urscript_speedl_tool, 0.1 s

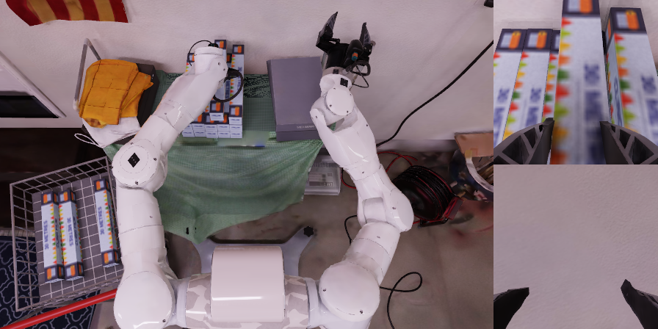R 272 644 671, 25 -16 95, 94 29 -20, 88. L -96 871 677, 1 83 56, 100 -1 -1, 37. Camera 1024, 0 93 38, 100 0 0

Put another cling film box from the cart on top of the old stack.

speedl(in_tool([0.000, 0.000, 0.000, 0.00, 0.00, 0.00]), a=5) # right
rq_move(1) # right
speedl(in_tool([-0.015, 0.006, 0.030, 0.00, 0.00, 0.00]), a=5) # left
rq_move(255) # left
